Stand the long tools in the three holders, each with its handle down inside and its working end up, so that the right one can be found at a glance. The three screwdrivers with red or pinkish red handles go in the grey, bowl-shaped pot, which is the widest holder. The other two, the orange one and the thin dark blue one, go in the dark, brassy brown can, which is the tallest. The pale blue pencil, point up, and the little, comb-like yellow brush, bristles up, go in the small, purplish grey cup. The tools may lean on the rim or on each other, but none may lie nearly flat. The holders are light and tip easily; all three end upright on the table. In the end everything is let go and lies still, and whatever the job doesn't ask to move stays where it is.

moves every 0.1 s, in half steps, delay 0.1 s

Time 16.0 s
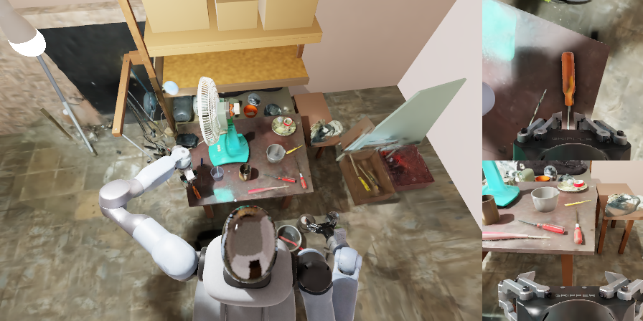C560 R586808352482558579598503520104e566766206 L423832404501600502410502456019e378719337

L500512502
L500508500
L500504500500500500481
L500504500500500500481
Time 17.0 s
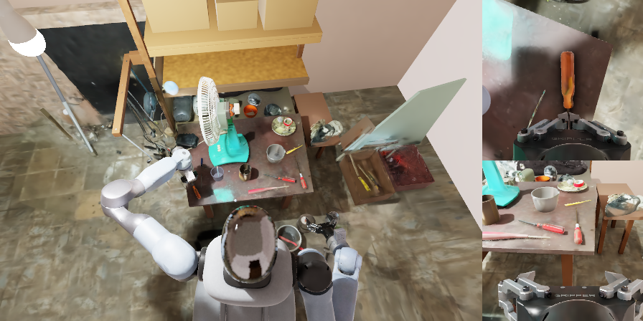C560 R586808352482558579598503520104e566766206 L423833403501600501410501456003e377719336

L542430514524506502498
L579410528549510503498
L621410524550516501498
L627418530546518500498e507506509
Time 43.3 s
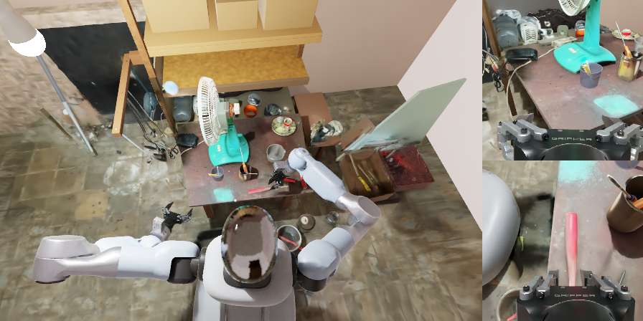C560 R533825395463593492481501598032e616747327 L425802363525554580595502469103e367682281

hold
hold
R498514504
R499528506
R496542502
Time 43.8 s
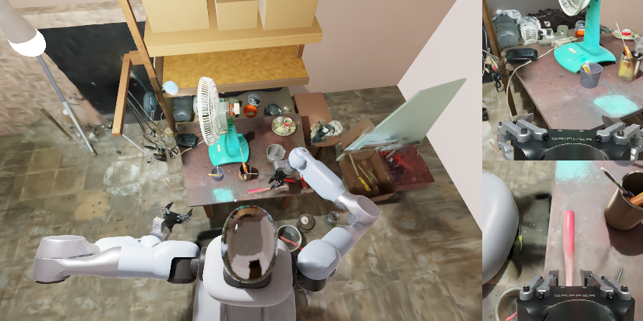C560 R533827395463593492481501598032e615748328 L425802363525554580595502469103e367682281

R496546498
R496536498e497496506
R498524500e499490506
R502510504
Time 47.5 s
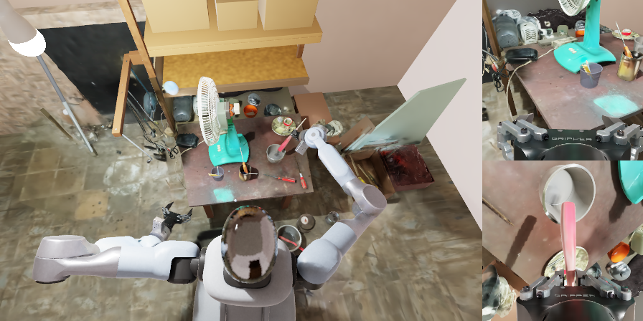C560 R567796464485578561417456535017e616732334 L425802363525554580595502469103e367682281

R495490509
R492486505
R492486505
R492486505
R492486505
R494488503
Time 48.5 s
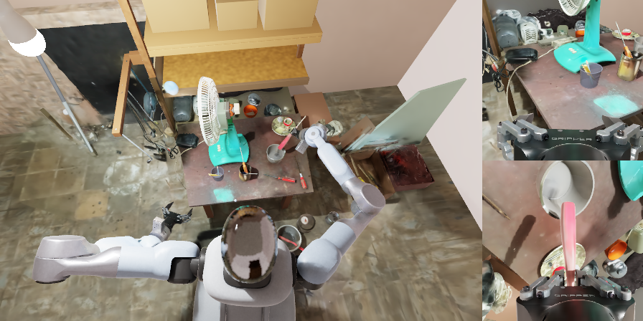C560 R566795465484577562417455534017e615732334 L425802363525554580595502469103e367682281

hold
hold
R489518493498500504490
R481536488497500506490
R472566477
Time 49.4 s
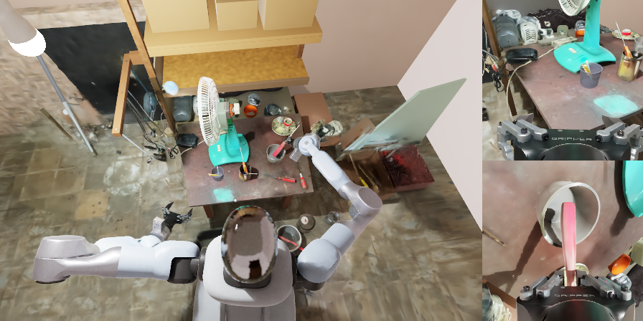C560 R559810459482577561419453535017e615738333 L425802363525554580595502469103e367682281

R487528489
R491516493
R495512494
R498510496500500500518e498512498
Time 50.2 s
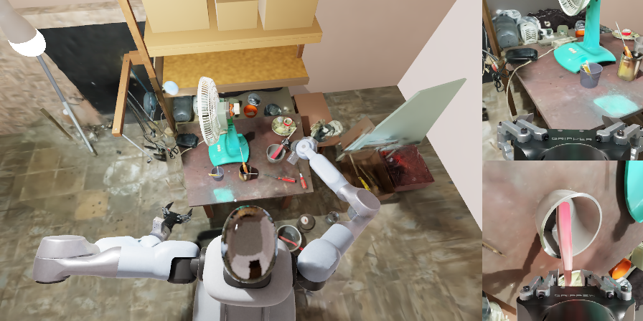C560 R557812458482577561419453535033e614740333 L425802363525554580595502469103e367682281

R502510496
R502510496
R500508496
R500506498
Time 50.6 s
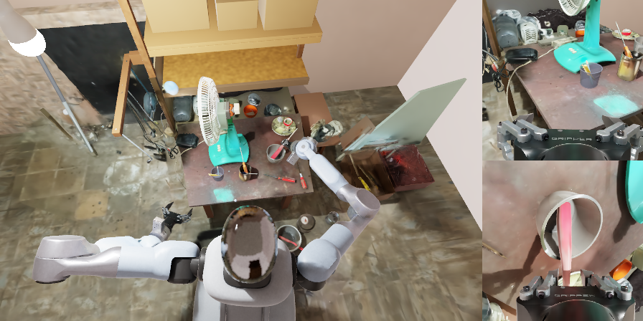C560 R557813458482577561419453535033e614741333 L425802363525554580595502469103e367682281

hold
hold
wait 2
R507486487
R510470475
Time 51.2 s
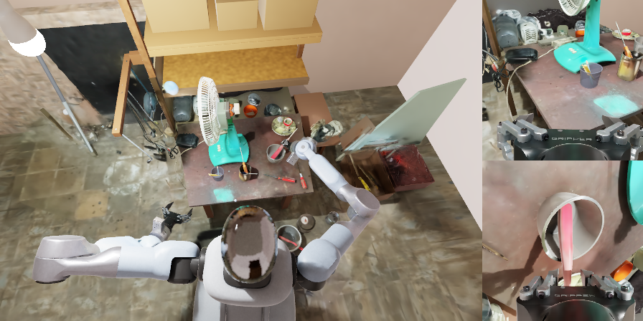C560 R557813457483578560419454535033e615740332 L425802363525554580595502469103e367682281

R529480447489480487500
R545498427479460474500
R568526413474454464500
R569546401472452463500
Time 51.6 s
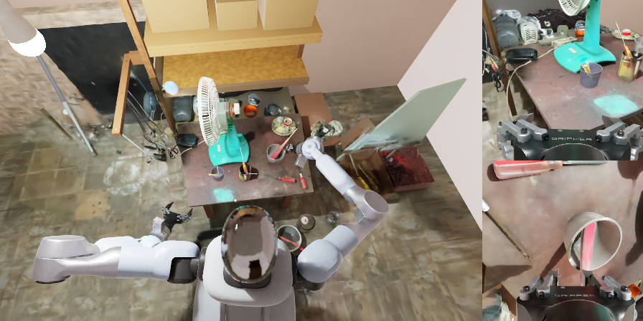C560 R569816439485590542404477516033e620732328 L425802363525554580595502469103e367682281

R554542410475460470491
R541528426480468478491
R540516434482468478494e487348531
R550512433479466474500
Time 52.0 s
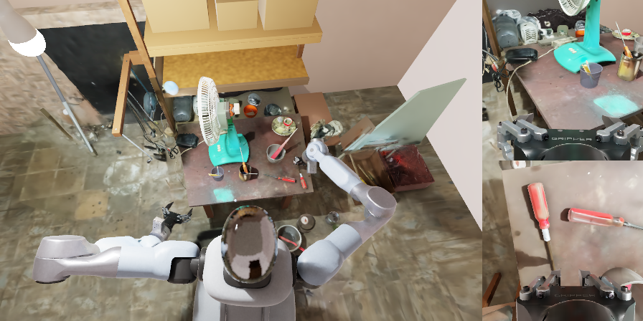C560 R576823424492596526400492496025e621719329 L425802363525554580595502469103e367682281

R541508450484474479500e463388532
R533506467491486487500
R513504485497494494500
R497500494e494488503
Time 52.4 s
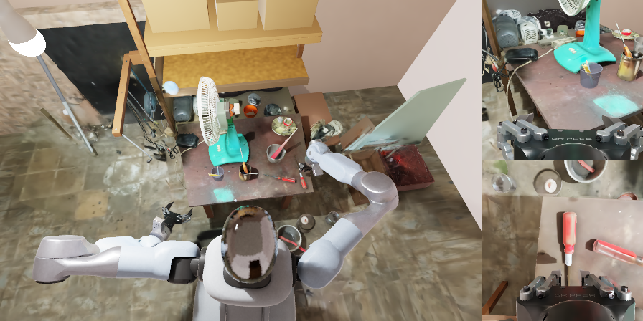C560 R583825416499598518401502484025e616702334 L425802363525554580595502469103e367682281

R494496501e494490503
R496496498
R496498498
R496498500
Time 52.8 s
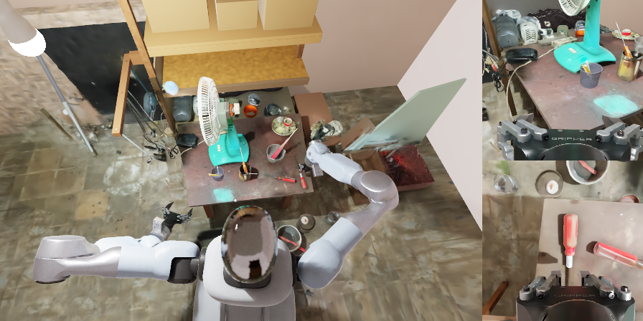C560 R582825416499598518401502483025e616701334 L425802363525554580595502469103e367682281

R496496500
hold
hold
hold
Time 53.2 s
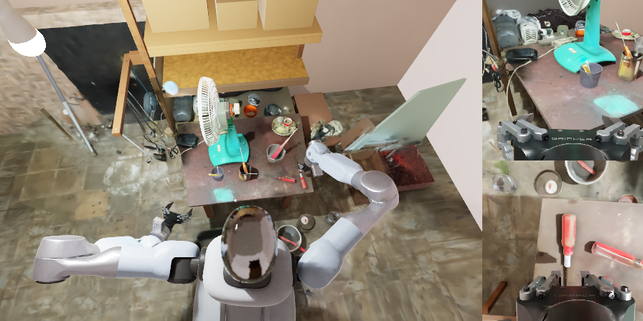C560 R582825417499598518401502483025e615702335 L425802363525554580595502469103e367682281

hold
R502516504
R503534506
R502546504
R500548502e469498531
R502538502e467486531
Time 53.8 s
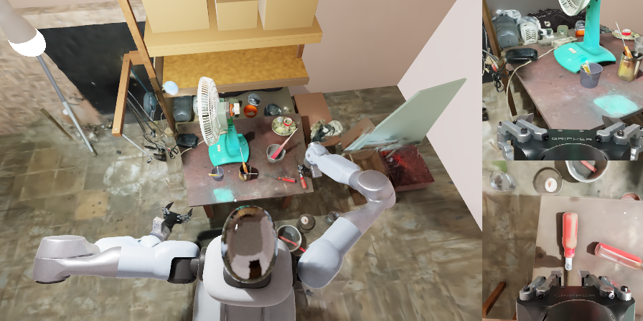C560 R581832417498598518401501483025e614703337 L425802363525554580595502469103e367682281

R508522501
R507510505
R500508502
R500508498498502500475e476480518
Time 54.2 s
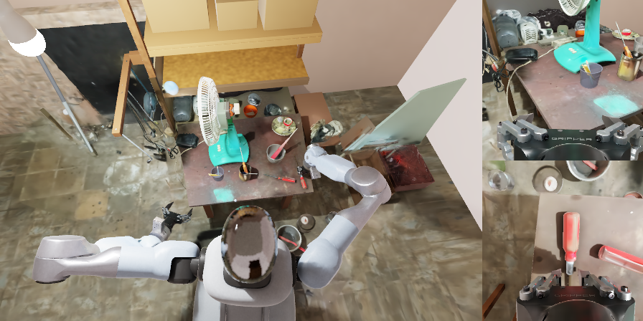C560 R582835418499598518401502483025e610701340 L425802363525554580595502469103e367682281

R500508498498502500475e470474521
R506502501500498498485
R506502501500500500491
R506502501500500498491
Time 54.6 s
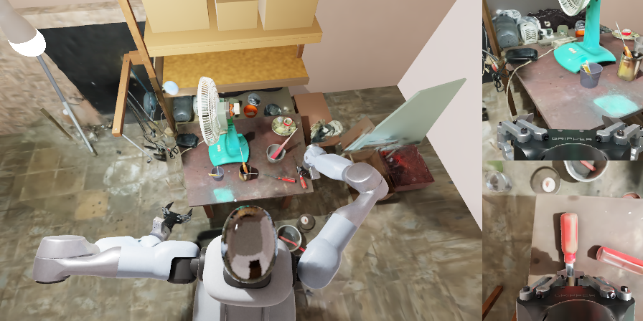C560 R582836418498598518401501484011e607699342 L425802363525554580595502469103e367682281

R504502500500500498491
hold
R500478498500498500491
R500456500502498502491
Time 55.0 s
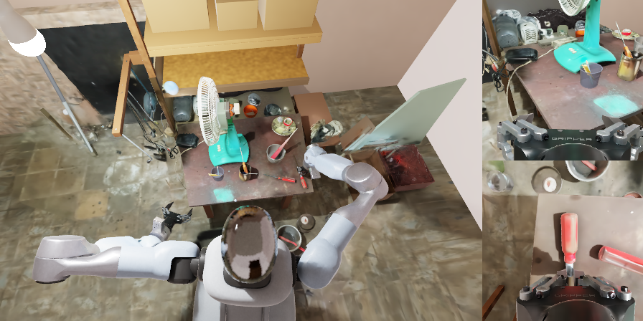C560 R582835417499599517401502483011e608698341 L425802363525554580595502469103e367682281

R483444510515476513491
R469448513526456522491e538468452
R451450511529450527491e534478457
R437448518531448527490
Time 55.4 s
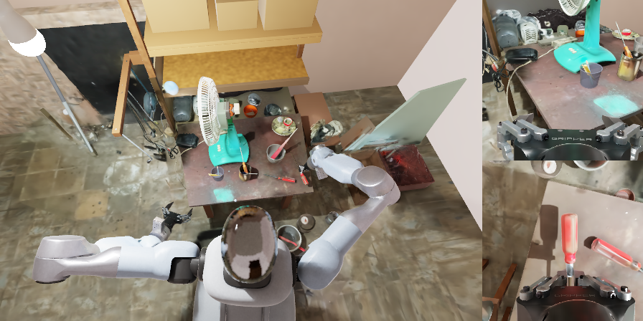C560 R577824420480593530410494457011e613694335 L425802363525554580595502469103e367682281

R419442530533448529491
R407436535533448529491
R396430546533448529491
R392430551533448527491
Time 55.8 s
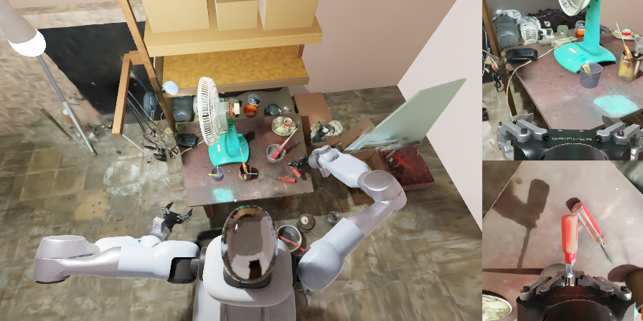C560 R557812427447577536436492424011e615696333 L425802363525554580595502469103e367682281

R389434555533448527491e476550541
R391438557533448529491e467564551
R411454553533454527491
R426468549530458523491
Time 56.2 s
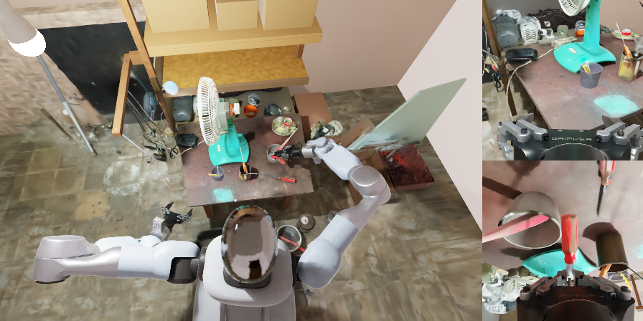C560 R531799437419553524475505403011e607708343 L425802363525554580595502469103e367682281

R455488536522472516491
R477500530515486511491
R494502517507494505491
R497498510
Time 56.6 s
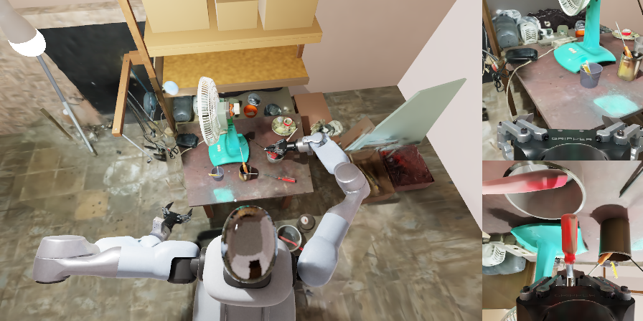C560 R527799441413546518485511402011e601716349 L425802363525554580595502469103e367682281

R499492506
R496492502
R496494502
R496494502
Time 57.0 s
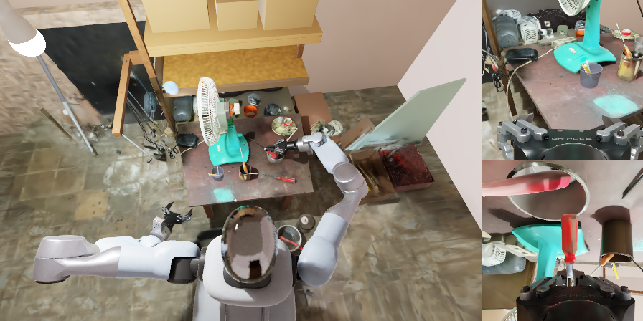C560 R527798441413546519485512402011e600717350 L425802363525554580595502469103e367682281

R496494500
R498496500
hold
hold
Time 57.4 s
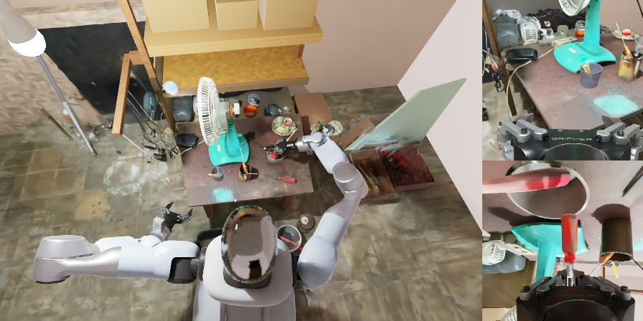C560 R526798441413546519485512402011e600717350 L425802363525554580595502469103e367682281

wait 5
R506516501500500496491
R512534501499500494491
R522558498
R532574495
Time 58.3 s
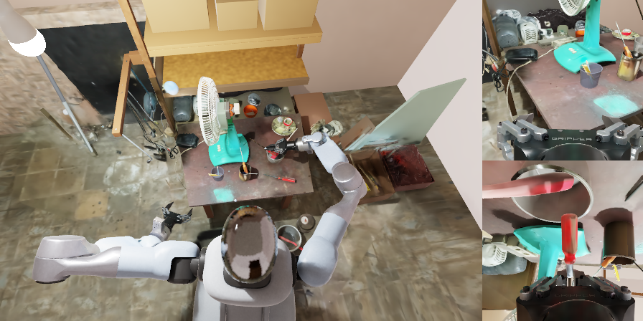C560 R528802442414547519486513402011e599720350 L425802363525554580595502469103e367682281

R530566497
R522548500e496548496
R512530501e499536494
R510520499
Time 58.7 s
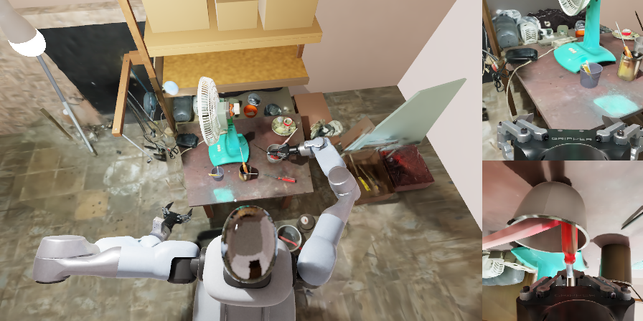C560 R533812441414548519486512402011e597728351 L425802363525554580595502469103e367682281

R508514499
R504512498
R500508496500500500520
R498508496500500500520
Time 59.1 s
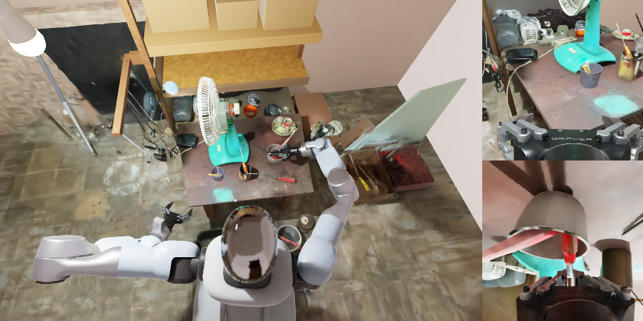C560 R534814442414548519485513402013e597730350 L425802363525554580595502469103e367682281

R498506496498500500516
R500506496498500498505
R499508494
R499508494e504510496
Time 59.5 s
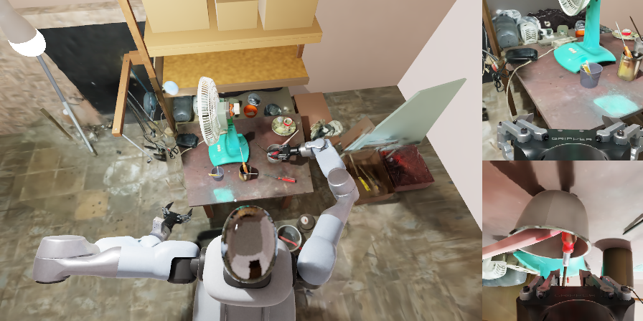C560 R534814442414548519485513402029e597731350 L425802363525554580595502469103e367682281

R502508496e504512496
hold
R502504498
hold
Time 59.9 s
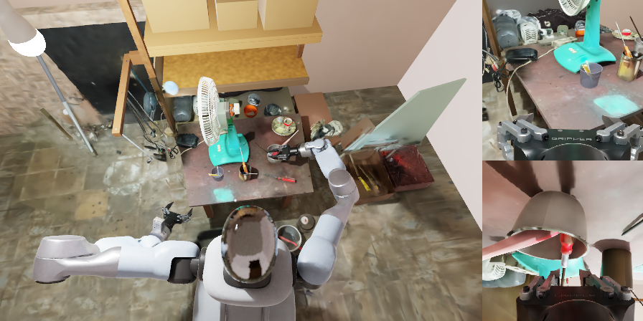C560 R534814441414548519485512402029e598731350 L425802363525554580595502469103e367682281

hold
hold
hold
hold
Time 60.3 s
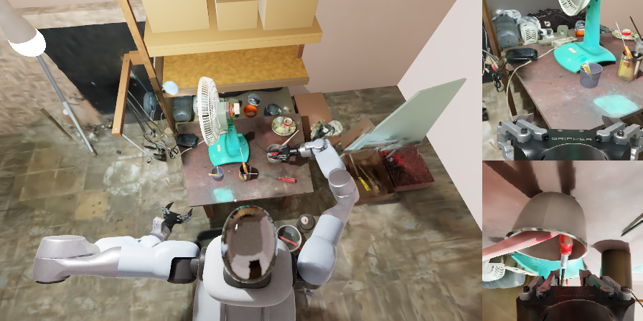C560 R534814441415548519485512402029e598731349 L425802363525554580595502469103e367682281

R516492496
R531482493
R539486470494502478500
R535496448488504457500
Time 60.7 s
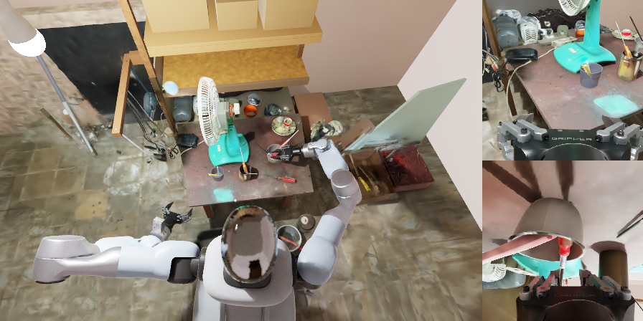C560 R541815439419555519484510402029e601725347 L425802363525554580595502469103e367682281

R513494428483500445500
R500506418480500440500
R496508420482500437500e491406493
R500514422482500437500e471424507
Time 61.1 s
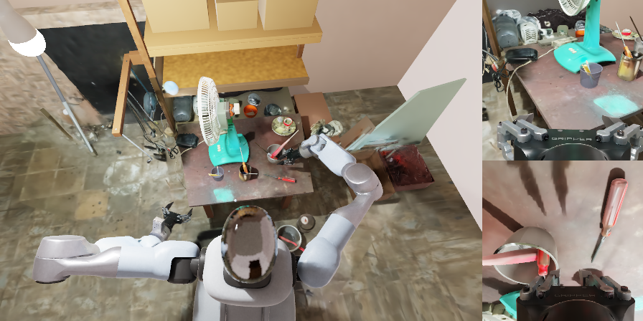C560 R548817425453587512483504402029e604703345 L425802363525554580595502469103e367682281

R494512436484502439500
R501514446486502435500
R504516461488502439500
R505518473488502443500
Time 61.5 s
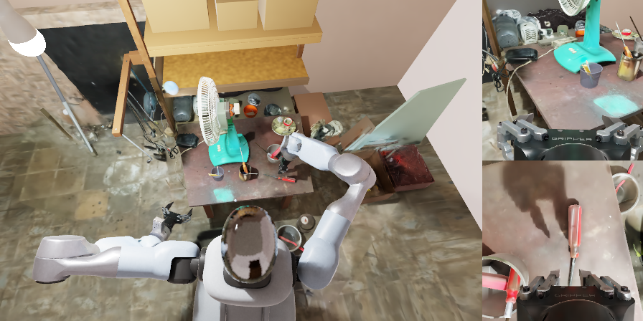C560 R549821413497600502481501402029e591692351 L425802363525554580595502469103e367682281

R505518489492502461500
R502518498498502478500e426496525
R510512501499502488500e459494510
R507500505
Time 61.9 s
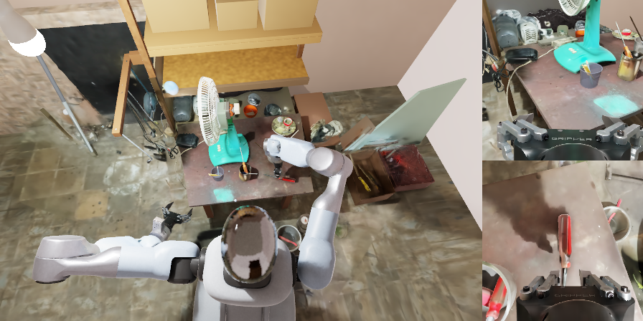C560 R549824411517599497480501402029e576690357 L425802363525554580595502469103e367682281

R505496508
hold
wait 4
R504516500
R506532501
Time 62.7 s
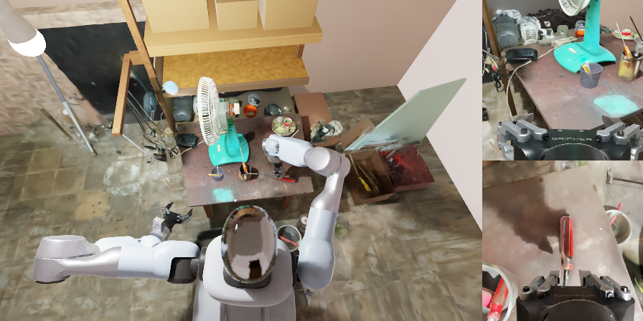C560 R550824412517598498479501402029e574691358 L425802363525554580595502469103e367682281

R506546499
R504546500
R502536500e485514508
R502526500e482504506
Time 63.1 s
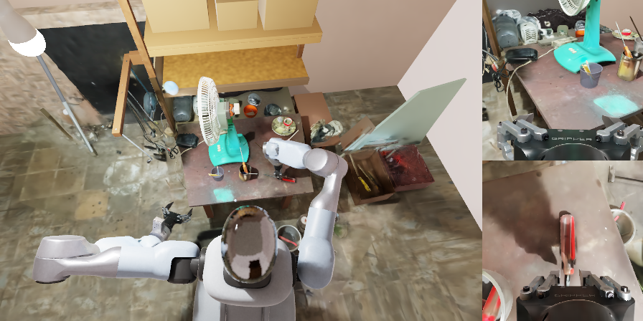C560 R551833412517598497479501402029e573696359 L425802363525554580595502469103e367682281

R502512504
R500508502
R498506500502500502471
R498506500500500502471
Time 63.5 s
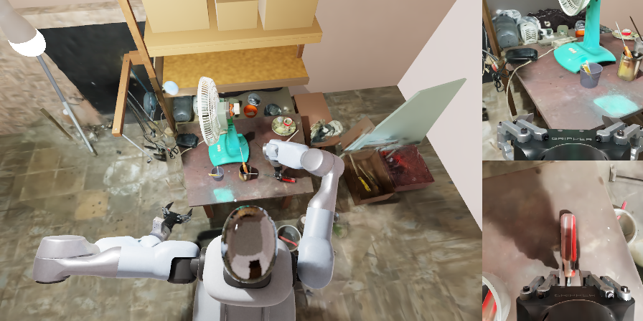C560 R551834412518598498479502402018e571696360 L425802363525554580595502469103e367682281

R498504496498500502482e494498501
R498504498500500500483
R498504498500500500483
R498504498
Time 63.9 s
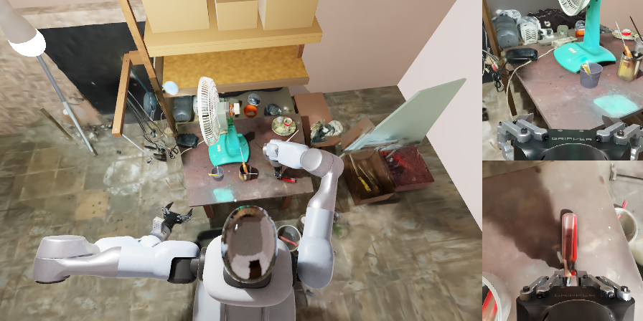C560 R551835412517598498479502402018e571695359 L425802363525554580595502469103e367682281

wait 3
R500482498
R500460498
R494428517510496519490
R487408535520494540490
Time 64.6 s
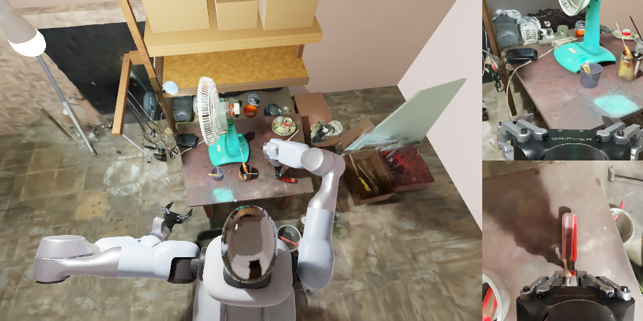C560 R549828412511599500481502402018e577692356 L425802363525554580595502469103e367682281

R483400550525496552490
R465406556526494558490
R457406571526492560490
R454404585526494558490
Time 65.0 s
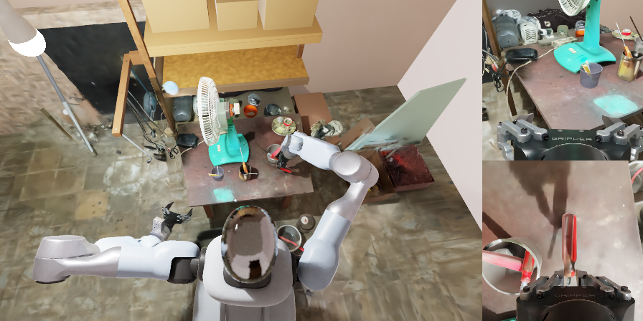C560 R541807426464591519484514402018e597689346 L425802363525554580595502469103e367682281

R453410599524496560490
R456422605522496560490
R471452597519498554490
R481472590517498551490
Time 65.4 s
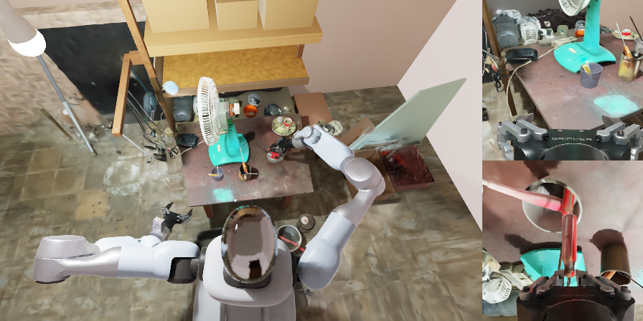C560 R530793445428564528481520404018e603701345 L425802363525554580595502469103e367682281

R494498563511500533490
R502510546508504517490
R500500524503502510490
R501498510
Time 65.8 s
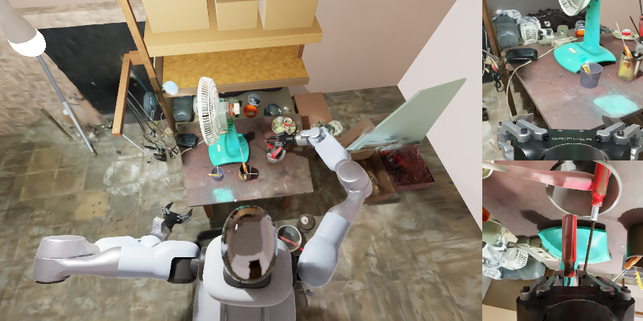C560 R529795452421553531477521405018e601712349 L425802363525554580595502469103e367682281

R501492506
R498492504
R498494502
R498494502
R498494502
R498496502
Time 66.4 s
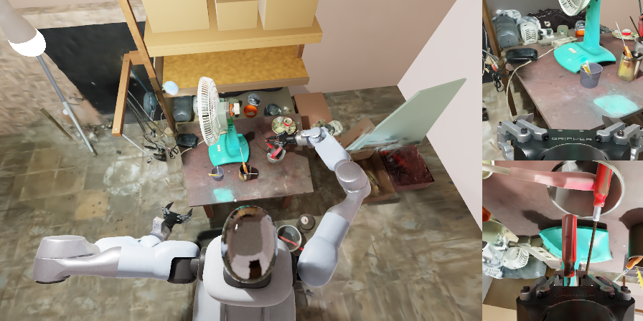C560 R529794452421552531477522405018e601713349 L425802363525554580595502469103e367682281

hold
hold
hold
R510512501503504506490
R518526500503510512490
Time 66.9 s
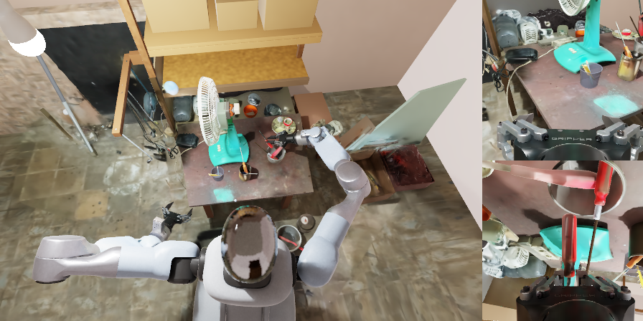C560 R529793453420551532476523406018e601715349 L425802363525554580595502469103e367682281

R526564497501508508490
R520586496
R516576502
R517556504e488554501
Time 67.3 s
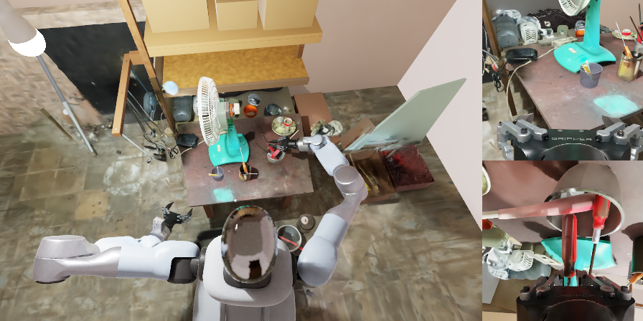C560 R533807453419548535473522406018e601723349 L425802363525554580595502469103e367682281

R513534505e496540498
R508524503
R504516502
R502510500
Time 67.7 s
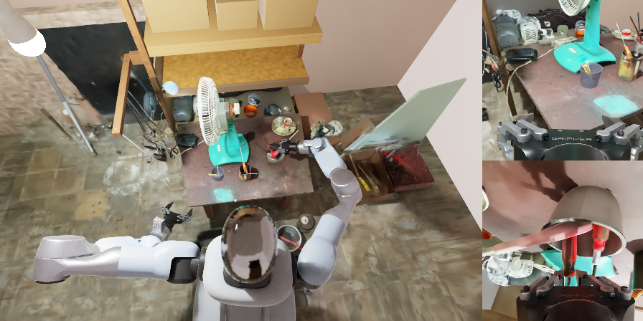C560 R535812454420548535472522407018e599729349 L425802363525554580595502469103e367682281

R502506498500500502518
R500504498500500502518
R500506498498500500515
R500506498498500500505
